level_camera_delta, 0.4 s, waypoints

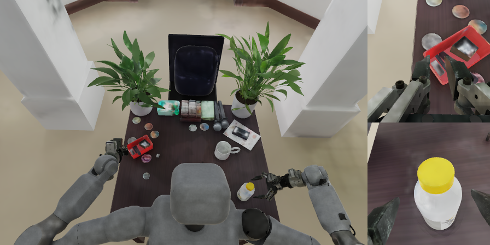R 376 1146 363, -77 64 0, 2 2 100, 88. L -310 1117 589, 1 70 71, 100 0 -1, 19. Camera 1286, 2 83 56, 100 -2 0

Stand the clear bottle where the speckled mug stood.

R537434504504504498501 L500500500500500500501
